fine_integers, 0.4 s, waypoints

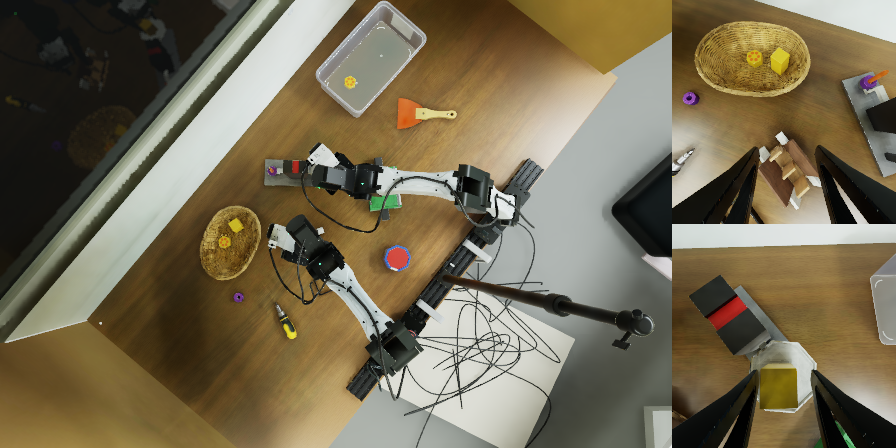R 489 -6 123, 56 -4 -83, -5 -100 1, 49. L 435 219 149, 53 21 -82, 36 -93 0, 53. Camera 314 157 1424, 4 -5 -100, -77 -64 0
48908,-613,12271,29794,-665,9149,4942,43544,21879,14895,-28475,-5359,-8893,5292

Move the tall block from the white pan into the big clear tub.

48750,-489,12172,29866,-539,9031,4566,43552,21874,14911,-28474,-5332,-8900,5416
